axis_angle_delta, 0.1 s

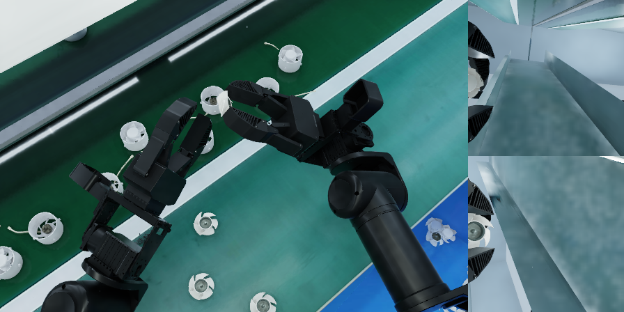R 496 10 242, 8 84 54, 99 -2 -12, 39. L 500 61 220, 78 -57 27, -12 29 95, 58. Camera 148 37 768, 45 -4 -89, -9 -100 0

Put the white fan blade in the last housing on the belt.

right gripper: 3.2
left position: 0.0 -2.1 0.8; rotation: 0.36 -0.83 0.42 0.6; gripper: 5.4
